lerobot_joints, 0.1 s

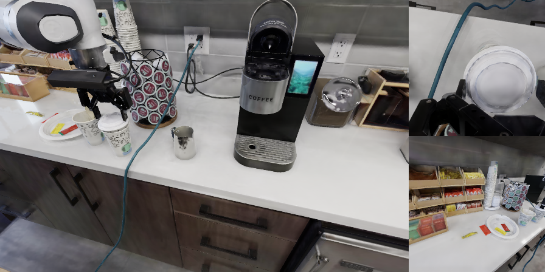R joints -33 7 18 -134 -3 142 -24, 500 -133 140, 0 0 -100, -18 98 0, 86. Camera 78 -567 478, 76 24 -61, 29 -96 0
{"j1.pos": -32.9, "j2.pos": 6.8, "j3.pos": 17.9, "j4.pos": -133.7, "j5.pos": -2.9, "j6.pos": 141.6, "j7.pos": -23.7, "grip.pos": 98}

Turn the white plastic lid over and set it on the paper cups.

{"j1.pos": -32.9, "j2.pos": 6.8, "j3.pos": 17.9, "j4.pos": -133.7, "j5.pos": -2.9, "j6.pos": 141.7, "j7.pos": -23.7, "grip.pos": 100}
